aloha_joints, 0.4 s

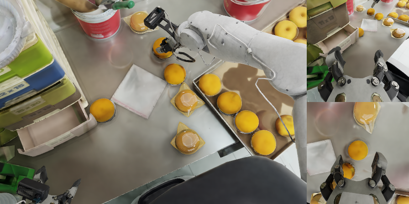R joints -167 67 129 -55 31 -4 25, 634 -230 80, 47 19 -86, 43 -90 3, 92. L joints 125 -55 -111 -127 52 -36 -19, 329 247 178, 68 -62 -40, -67 -74 -1, 91. Camera 197 23 1001, 26 -12 -96, -42 -91 0
[2.183, -0.962, -1.931, -2.213, 0.916, -0.637, -0.338, 0.76, -2.907, 1.166, 2.246, -0.960, 0.540, -0.064, 0.440, 0.77]

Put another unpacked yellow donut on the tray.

[2.183, -0.962, -1.931, -2.213, 0.916, -0.637, -0.338, 0.76, -2.938, 1.226, 2.172, -0.883, 0.616, -0.106, 0.409, 0.78]
